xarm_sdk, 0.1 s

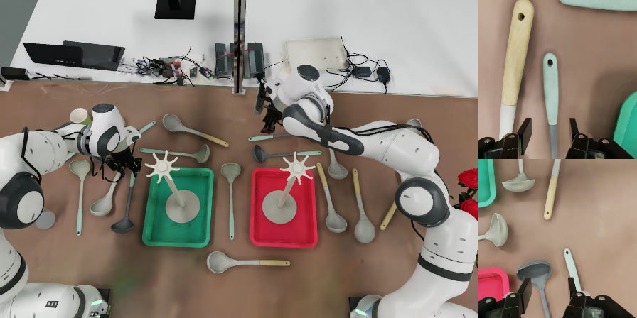R 669 -112 194, 4 29 -96, 99 -14 0, 47. L 494 437 53, -29 -1 -96, 3 -100 0, 48. Camera 25 -16 1267, 42 0 -91, 4 -100 2
right.set_servo_cartesian([669.3, -111.7, 194.5, -179.8, -16.7, 82.0])
right.set_gripper_position(452)
left.set_servo_cartesian([494.4, 436.9, 52.6, 179.8, 16.6, 1.6])
left.set_gripper_position(462)

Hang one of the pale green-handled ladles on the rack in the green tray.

right.set_servo_cartesian([706.6, -136.1, 113.9, -179.9, -12.8, 90.7])
right.set_gripper_position(455)
left.set_servo_cartesian([495.1, 437.8, 51.0, 180.1, 16.5, 1.8])
left.set_gripper_position(463)
